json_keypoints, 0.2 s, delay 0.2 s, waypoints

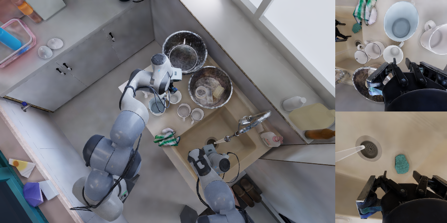R 433 -54 81, -1 25 -97, -100 -3 0, 83. L 658 314 301, -5 -19 -98, 24 95 -20, 36. Camera 357 139 1562, 14 9 -99, 51 -86 -1
{"right": {"points": [434.3, -84.8, 196.7, 484.5, -52.6, 80.5, 381.3, -55.9, 80.8]}, "left": {"points": [664.4, 337.0, 418.6, 665.1, 340.9, 295.4, 651.4, 287.4, 306.5]}}

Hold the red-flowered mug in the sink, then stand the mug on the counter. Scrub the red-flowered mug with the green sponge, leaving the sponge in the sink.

{"right": {"points": [425.7, -67.0, 172.1, 474.7, -40.5, 54.0, 372.0, -50.2, 54.3]}, "left": {"points": [668.6, 341.3, 388.1, 669.4, 345.6, 265.0, 656.2, 292.7, 275.7]}}
